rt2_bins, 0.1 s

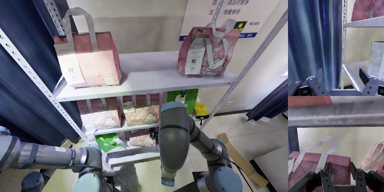R 445 -39 221, 97 25 -2, 25 -97 1, 50. L 299 651 250, 97 -15 -18, -15 -99 0, 88. Camera -69 79 1140, 69 -3 -72, -4 -100 1

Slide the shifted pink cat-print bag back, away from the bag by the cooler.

0 128 128 128 128 128 128 111 128 128 128 128 128 128 0
